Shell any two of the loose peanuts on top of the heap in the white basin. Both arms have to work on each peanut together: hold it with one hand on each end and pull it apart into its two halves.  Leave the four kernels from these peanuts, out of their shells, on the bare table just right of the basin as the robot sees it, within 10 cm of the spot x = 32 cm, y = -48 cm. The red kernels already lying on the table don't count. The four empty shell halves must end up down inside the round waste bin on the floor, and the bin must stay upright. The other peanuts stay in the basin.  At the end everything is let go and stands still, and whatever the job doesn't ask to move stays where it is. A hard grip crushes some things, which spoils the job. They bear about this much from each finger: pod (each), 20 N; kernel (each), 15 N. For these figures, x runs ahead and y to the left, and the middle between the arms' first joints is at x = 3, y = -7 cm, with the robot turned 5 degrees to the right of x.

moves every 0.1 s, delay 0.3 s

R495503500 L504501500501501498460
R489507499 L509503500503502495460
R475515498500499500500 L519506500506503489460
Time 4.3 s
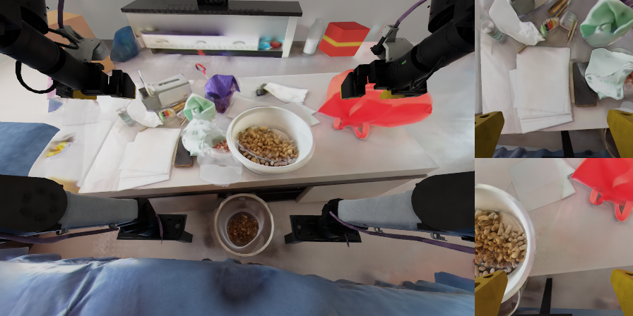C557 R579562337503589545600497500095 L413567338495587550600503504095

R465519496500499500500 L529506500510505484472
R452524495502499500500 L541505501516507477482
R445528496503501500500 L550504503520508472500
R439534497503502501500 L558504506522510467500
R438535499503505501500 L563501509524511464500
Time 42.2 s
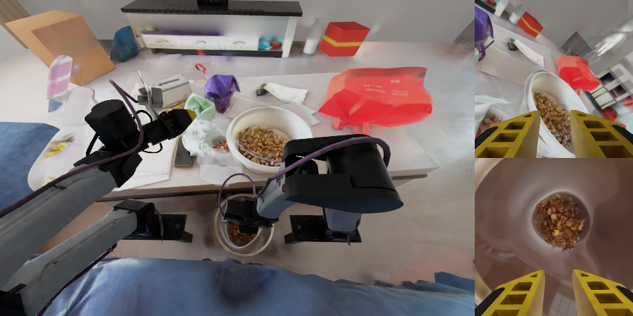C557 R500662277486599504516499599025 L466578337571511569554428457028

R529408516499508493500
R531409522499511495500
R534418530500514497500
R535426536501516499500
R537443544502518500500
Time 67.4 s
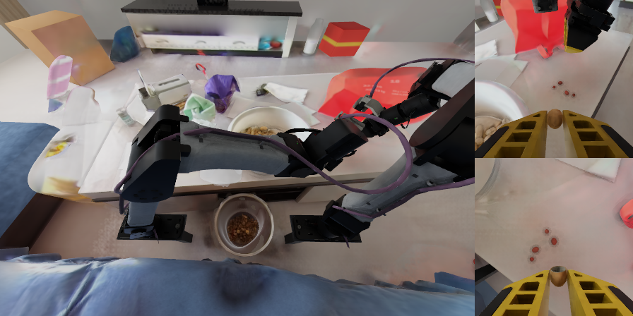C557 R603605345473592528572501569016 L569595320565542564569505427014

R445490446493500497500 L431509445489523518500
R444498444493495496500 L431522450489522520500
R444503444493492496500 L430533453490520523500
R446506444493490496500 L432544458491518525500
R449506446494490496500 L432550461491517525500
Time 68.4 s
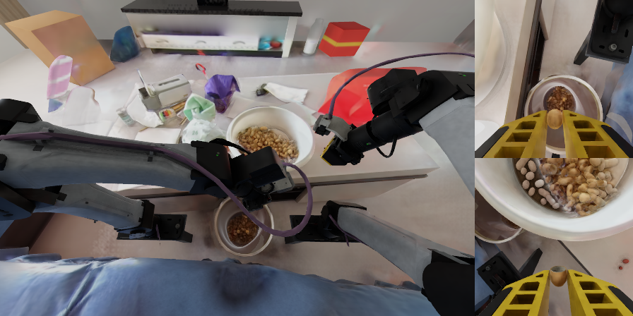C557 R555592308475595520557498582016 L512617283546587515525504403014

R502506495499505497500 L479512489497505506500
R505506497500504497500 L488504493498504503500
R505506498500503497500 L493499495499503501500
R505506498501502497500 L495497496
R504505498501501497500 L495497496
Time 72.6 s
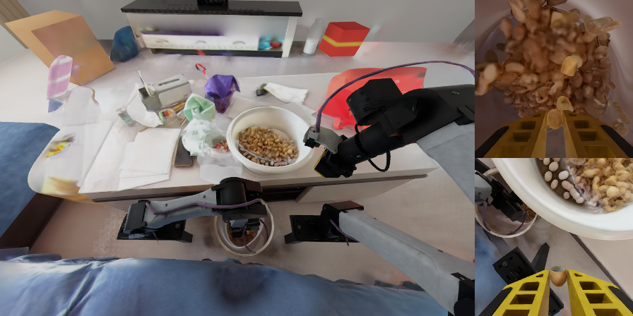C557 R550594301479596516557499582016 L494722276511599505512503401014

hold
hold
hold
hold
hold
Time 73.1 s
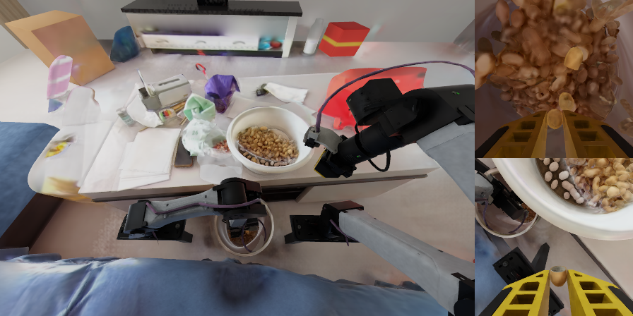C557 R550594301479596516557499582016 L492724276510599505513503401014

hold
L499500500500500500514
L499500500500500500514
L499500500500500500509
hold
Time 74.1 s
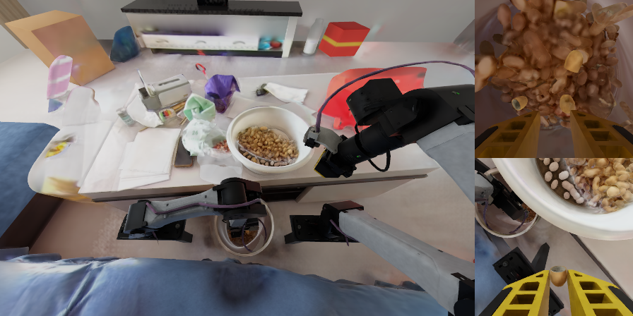C557 R550594301479596516557499582016 L493724276510599505514503401027

L501481500
L505462501
L512445502
L518425503500500496500
L517415502500500496500
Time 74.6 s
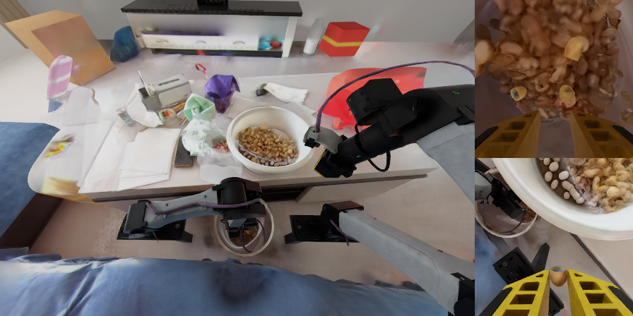C557 R550594301479596516557499582016 L490723276508600504514503401027

L512406502
L505402501
L498401500
L492401499500501504500
L483404500500498504500
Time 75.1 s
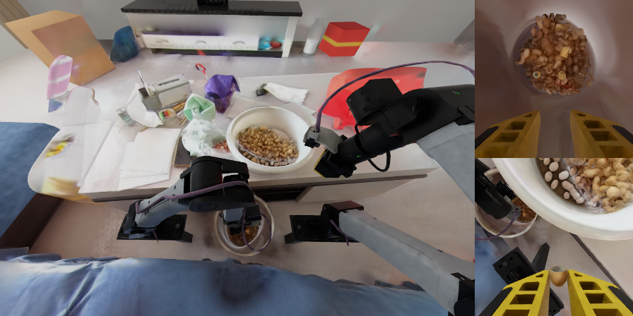C557 R550594301479596516557499582016 L494692276513599505514503401027

L475406501499496504500
L469409506499491499500
L466409510500487494500
R494502498500499499500 L461412514501482488500
R488503495499497499500 L455416516501478484500
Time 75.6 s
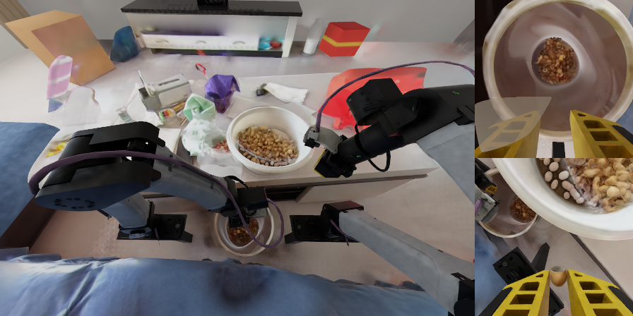C557 R550594301479596516557499582016 L496656277519598506516503401027

R475507489499494497500 L448428521502475484500
R468509486499494496500 L446436525502473485500
R452513481499492494500 L444449531504472490500
R443515479500494493500 L443456536505472493500
R437523481501495493500 L445462540506474497500
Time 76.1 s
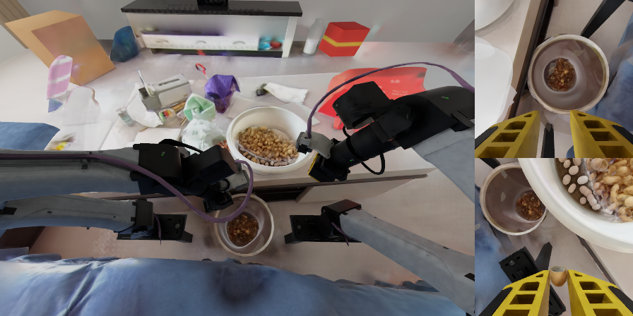C557 R543595297478597511546501589016 L485616285542589517542497409027

R436531485501498493500 L447464542508475498500
R443543492503501495500 L455471536507481500500
R447551495504500498500 L462476529507487501500
R458565499504501501500 L475480519506494501500
R464576503504501503500 L485482513506498500500
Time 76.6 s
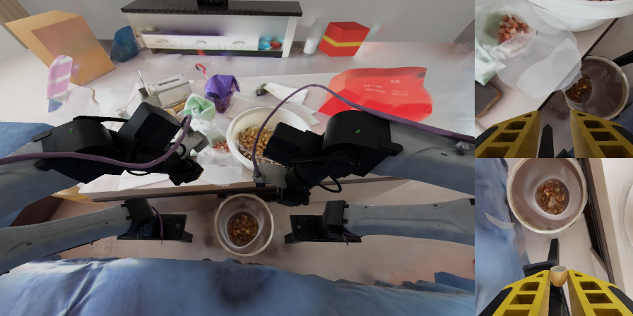C557 R521605283489599500521502598016 L464601303537584540576497435027

R470585506504501504500 L495485506506502499500
R470588507505500506500 L500486503505503499500
R468588508505500508500 L503487501505503498500
R466587509506500510500 L503487501505503498500
R466586511506500511500 L503487501505503498500
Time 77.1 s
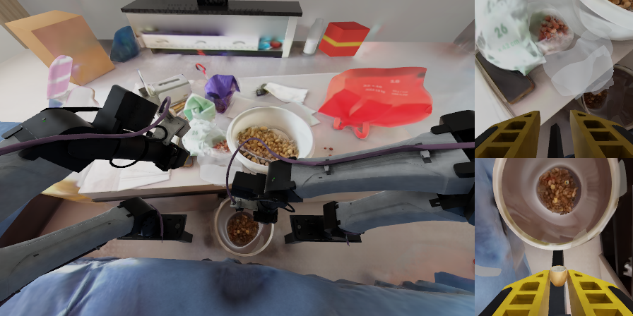C557 R513633278500600497517503599016 L454598311529584547585500447027

R467586511506501512500 L503487501505503498500
R469585512506501513500 L503488501504502498500
R470585512506501513500 L502492501503502499500
R467579512507501514500 L501496501
R468574512507501514500
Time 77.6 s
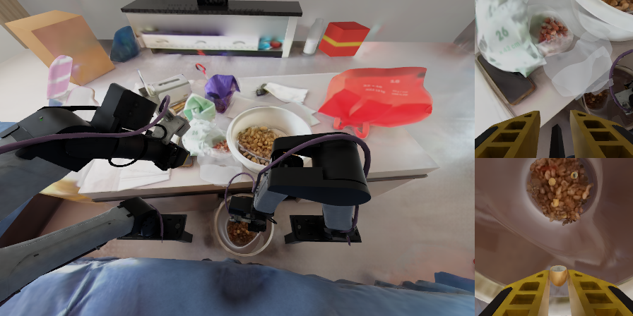C557 R511671277505600496515503599016 L454598311529583547584501446027

R474564511506501512500
R481557510505502509500
R486544509504502507500
R493534507504502504500
R497523506504502502500
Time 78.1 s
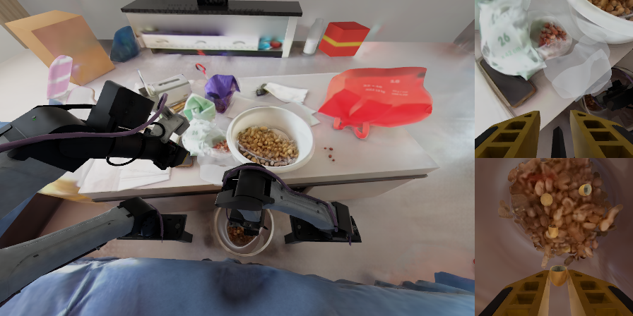C557 R507707278498600498514502599016 L454596311531582549583502445027

R499517506503502501500
R501511506503502500500
R503507505503502500500
R505505505503502499500
R506505504503502499500
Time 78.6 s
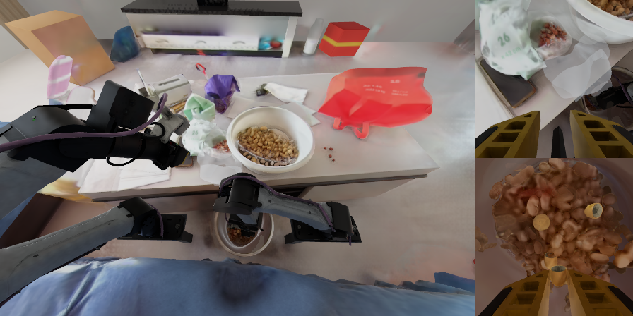C557 R503718279494600499514502599016 L454596311531582549583502445027

R507505504503502499500
R507505504503502499500
R507504503502502499500
R505503503
R502501502
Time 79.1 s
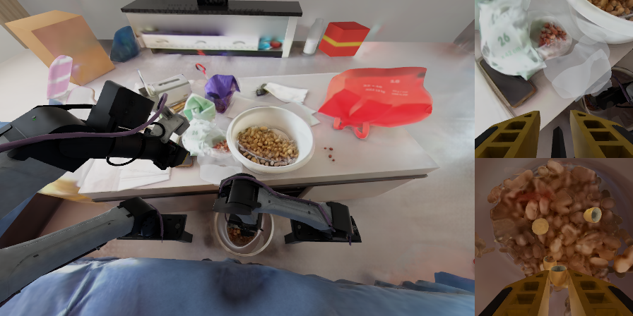C557 R503718279493600500514501599016 L454596311531582549583502445027

hold
hold
hold
hold
R502500500500500499512
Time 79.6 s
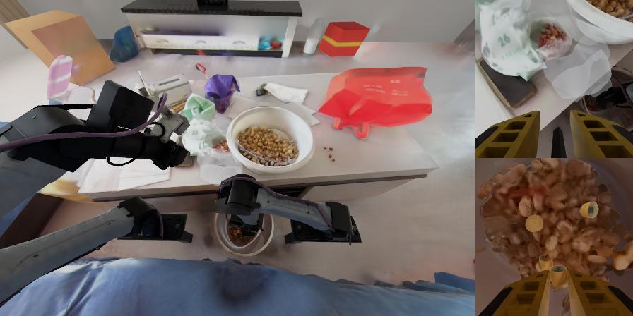C557 R504719280493600502515499599016 L454596311531582549583502445027

R501500499500499499512
R501500499500500499508
hold
hold
hold
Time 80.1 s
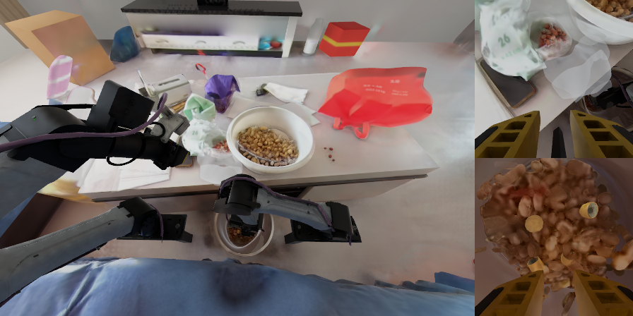C557 R504719280493600502516499599027 L454596311531582549583502445027

R500499500
R500498500
R499490500
R499483500
R497466501
R489451503500499503500
R482433504501499505500
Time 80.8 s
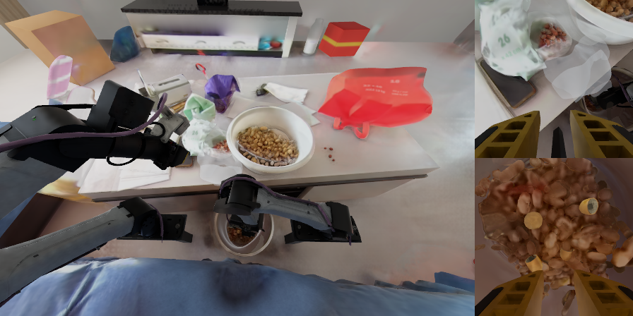C557 R506719280495600502516499599027 L454596311531582549583502445027

R482422503501499505500
R487413502500499503500
R493408501
R498407500500499500500
R504407498
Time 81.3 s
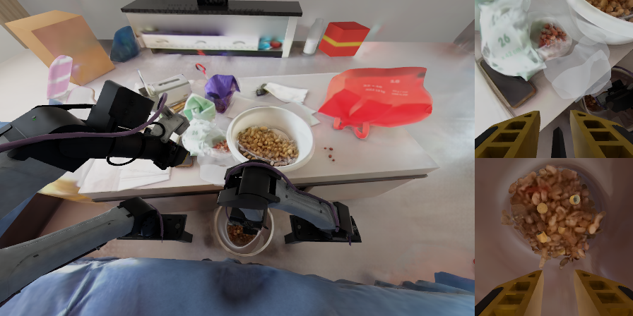C557 R505697280494600502516499599027 L454596311531582549583502445027

R510410497499499498500
R514412497499499498500
R516417496499499499500
R513421496500499501500
R511432497500499502500
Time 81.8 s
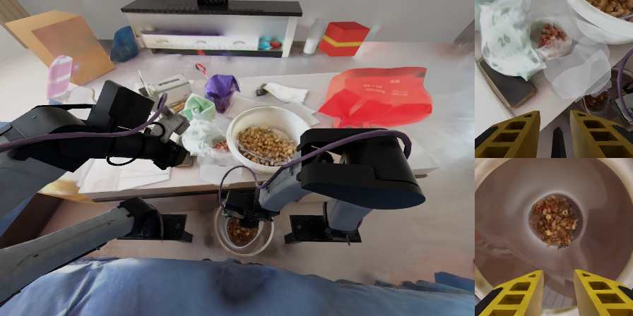C557 R501658281486599504516499599027 L454596311531582549583502445027

R510443497500499502500
R508459497
R505469498499499501500
R502479499
R499484499500499503500
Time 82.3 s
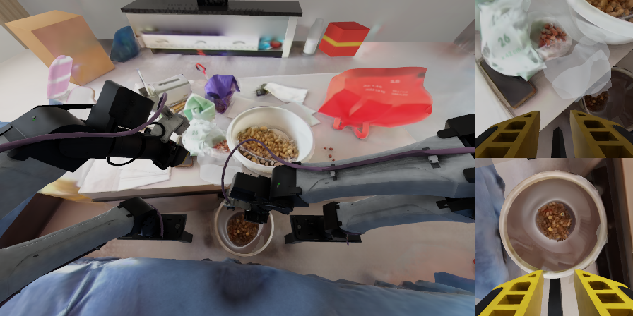C557 R503630280481598505516498599027 L454596311531582549583502445027

R495487500501499504500
R492487501501499505500
R490487501501499506500
R490487502501499506500
R490488501501499506500
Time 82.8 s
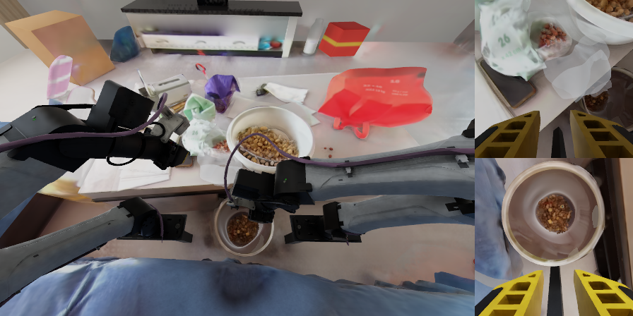C557 R506627280485599504516498599027 L454596311531582549583502445027

R493492501500499504500
R496497500
hold
hold
hold
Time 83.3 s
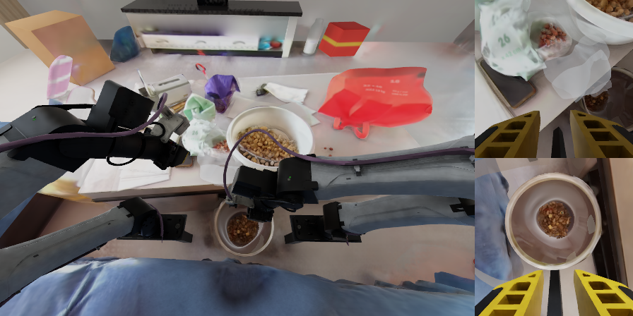C557 R504624280480598505516498599027 L454596311531582549583502445027

hold
hold
hold
hold
hold
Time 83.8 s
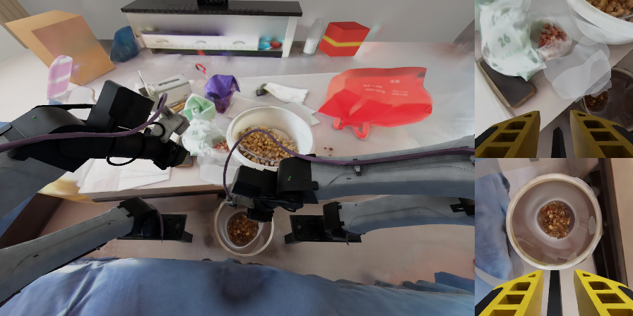C557 R504624280480598504515499599027 L454596311531582549583502445027

hold
hold
hold
hold
hold
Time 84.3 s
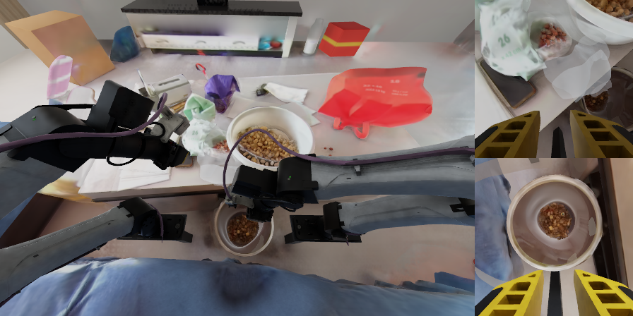C557 R504624280479598504515499599027 L454596311531582549583502445027

done
